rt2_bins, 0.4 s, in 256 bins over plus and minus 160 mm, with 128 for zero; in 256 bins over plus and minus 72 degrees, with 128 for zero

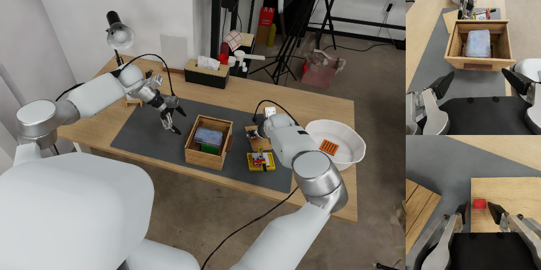R 773 -181 24, 49 24 -84, 43 -90 -1, 47. L 660 108 123, 8 -61 -78, -99 -13 0, 100. Camera -74 -188 968, 63 18 -75, 28 -96 0

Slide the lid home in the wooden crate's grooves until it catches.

0 128 128 128 128 128 128 255 128 130 128 128 128 129 1
